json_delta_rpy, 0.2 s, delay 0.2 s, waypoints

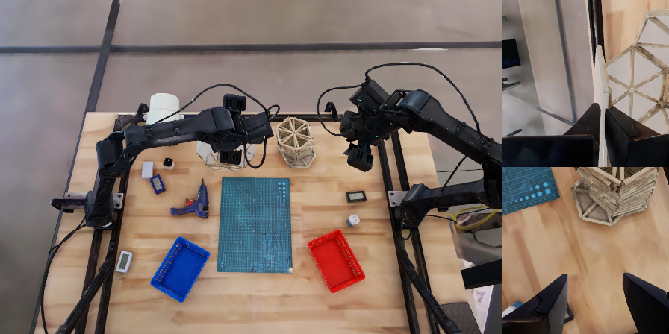R 148 -259 211, 10 33 -94, 95 -31 0, 39. L 225 63 201, 67 -2 -74, -74 10 -67, 3. Camera -305 15 1054, 42 0 -91, -1 -100 0

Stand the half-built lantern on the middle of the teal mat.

{"right": {"position": {"x": -18.8, "y": -26.0, "z": 6.2}, "rotation": {"roll": -0.5, "pitch": -0.4, "yaw": 0.5}, "grip": 0.51}, "left": {"position": {"x": -32.8, "y": -12.0, "z": 2.0}, "rotation": {"roll": -0.4, "pitch": -0.3, "yaw": -3.6}, "grip": 0.00}}
